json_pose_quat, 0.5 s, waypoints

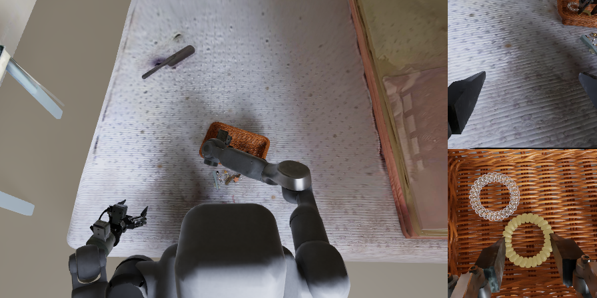R 614 16 28, 41 -13 -90, -30 -95 0, 46. L 290 340 252, 77 -21 -60, -25 -97 1, 88. Camera -34 6 1380, 44 1 -90, 2 -100 0
{"right": {"position": [0.614, 0.016, 0.028], "rotation": [0.034, 0.965, -0.146, 0.215], "gripper": 0.046}, "left": {"position": [0.290, 0.340, 0.252], "rotation": [0.062, 0.887, -0.112, 0.443], "gripper": 0.088}}

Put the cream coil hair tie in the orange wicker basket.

{"right": {"position": [0.612, 0.015, 0.040], "rotation": [0.033, 0.966, -0.143, 0.214], "gripper": 0.067}}
